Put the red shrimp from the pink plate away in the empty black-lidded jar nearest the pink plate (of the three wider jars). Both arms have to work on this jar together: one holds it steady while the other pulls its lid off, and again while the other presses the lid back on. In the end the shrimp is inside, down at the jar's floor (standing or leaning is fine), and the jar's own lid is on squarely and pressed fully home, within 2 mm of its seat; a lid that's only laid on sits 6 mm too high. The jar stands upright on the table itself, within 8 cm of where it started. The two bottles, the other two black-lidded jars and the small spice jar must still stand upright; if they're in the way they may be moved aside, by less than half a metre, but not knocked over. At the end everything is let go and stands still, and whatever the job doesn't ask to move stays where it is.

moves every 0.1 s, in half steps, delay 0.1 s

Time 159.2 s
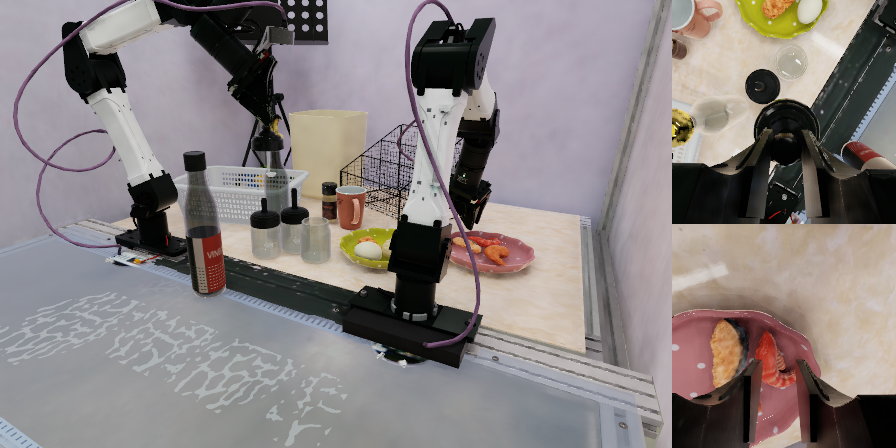C520 R579580479497592540565471570024 L469518459572570501502499400020

R496538499500494500500
R496532499500494500500
R496524499
R496520499
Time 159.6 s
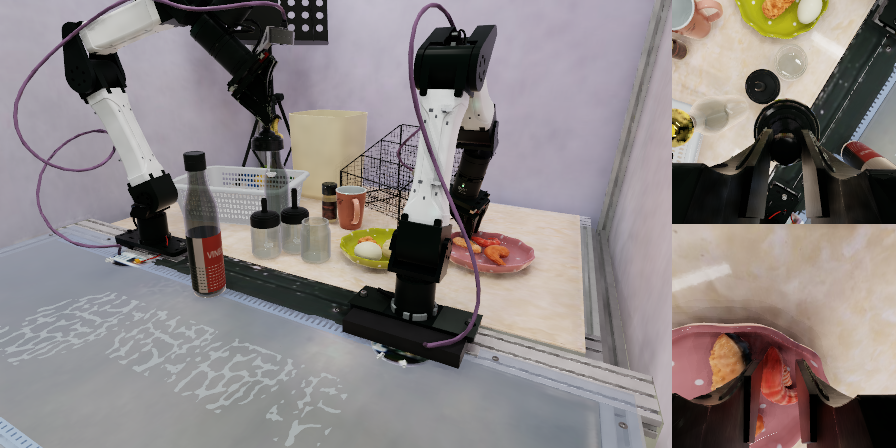C520 R579585479497592539565472571024 L469518459572570501502499400020

R494514497
R494510497
R496508496499494501500
R496506496499494501500
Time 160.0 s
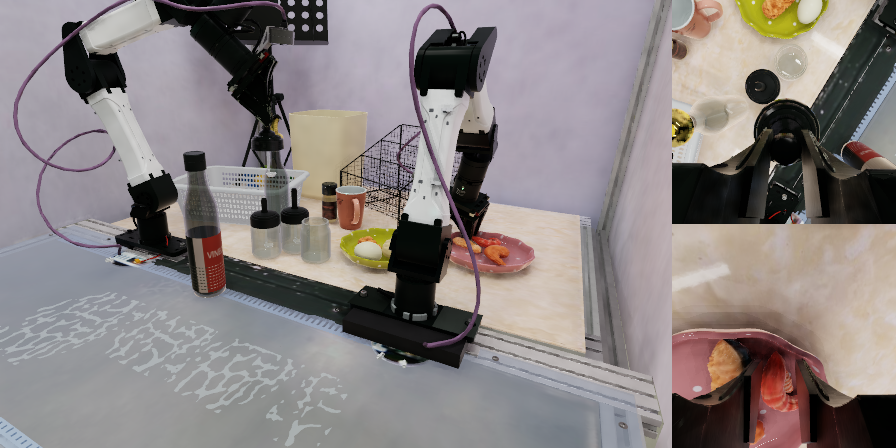C520 R579587479497592540565472571024 L469518459572570501502499400020

R496508496499494501500
R496506496
R496506496
R496506496
